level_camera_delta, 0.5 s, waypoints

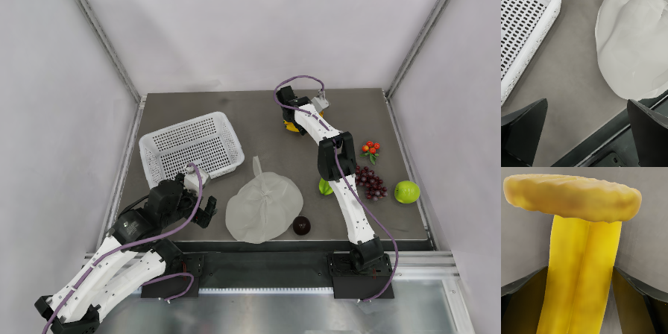R 199 931 737, 55 67 49, 48 23 -85, 67. L -166 776 319, 49 60 64, 79 0 -61, 87. Camera 963, -3 87 49, 100 3 0

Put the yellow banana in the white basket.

R498470493498490502460 L500500500
